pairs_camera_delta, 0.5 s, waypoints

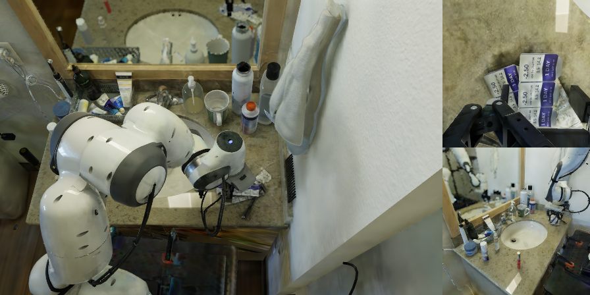R 27 142 1238, 1 47 88, 7 -88 47, 68. Camera 1186, -1 -46 -89

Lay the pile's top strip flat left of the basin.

position x=-1 y=-1 z=-1 rotation rx=+0.5 ry=-0.2 rz=+0.1 grip=-43
